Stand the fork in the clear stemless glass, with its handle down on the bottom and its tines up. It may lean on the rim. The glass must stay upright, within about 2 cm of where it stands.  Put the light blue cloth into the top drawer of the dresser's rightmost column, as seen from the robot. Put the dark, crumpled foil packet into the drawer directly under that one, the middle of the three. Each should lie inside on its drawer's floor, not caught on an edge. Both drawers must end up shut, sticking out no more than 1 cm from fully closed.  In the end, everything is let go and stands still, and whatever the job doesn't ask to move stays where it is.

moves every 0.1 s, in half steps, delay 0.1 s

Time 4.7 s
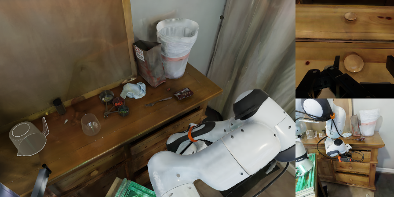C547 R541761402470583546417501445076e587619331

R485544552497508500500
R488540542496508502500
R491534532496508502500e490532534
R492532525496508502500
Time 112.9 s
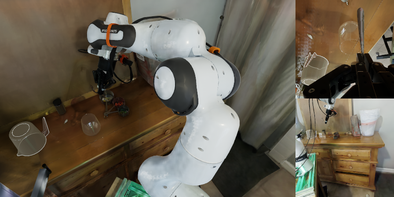C547 R446664406470589465578501438008e531579332

R501492498
hold
hold
R503504503
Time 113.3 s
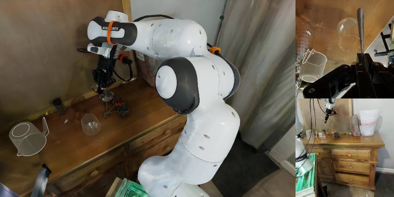C547 R446662406470588462579501439008e532580333

R503506503
R503504503
R503504503
hold
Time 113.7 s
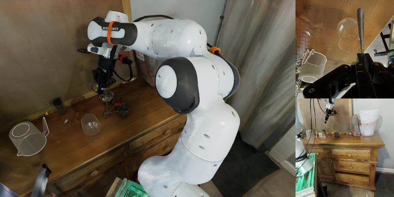C547 R446663406470588462579500439008e532580333

hold
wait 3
R478494479491500508491
R455486460480500517491
R447484451476502519491
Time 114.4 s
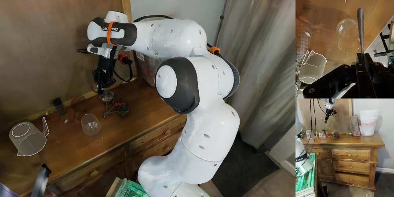C547 R445663405470587461579500438008e532580334

R435482440475502521491
R430484434478502520491
R438486440482500516491
R436496436488500511491
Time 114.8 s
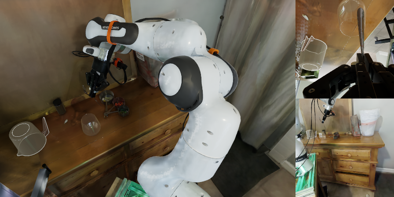C547 R437661398464581453579499439008e533582336

R432502435494502508491
R444504448495504506491
R455530460499504504491
R468552473499506504491
